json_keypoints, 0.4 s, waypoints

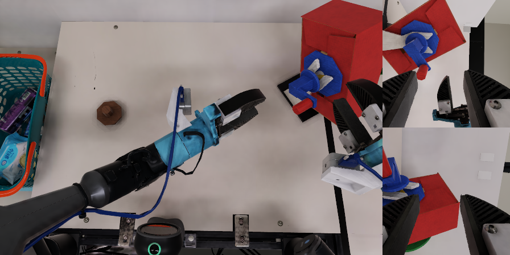R 291 -296 270, 94 26 -20, 18 10 98, 47. L 290 -142 227, 51 -86 1, 4 4 100, 54. Camera 110 -32 700, 27 1 -96, 1 -100 -1
{"right": {"points": [177.9, -327.5, 294.0, 285.2, -299.2, 237.4, 297.1, -292.3, 303.3]}, "left": {"points": [228.1, -39.5, 224.8, 291.3, -140.9, 263.3, 288.5, -143.8, 189.9]}}

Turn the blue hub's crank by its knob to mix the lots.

{"right": {"points": [178.1, -327.9, 294.7, 285.4, -299.5, 238.0, 297.3, -292.6, 304.2]}, "left": {"points": [225.1, -62.6, 208.9, 288.4, -164.0, 247.3, 285.5, -166.9, 173.8]}}
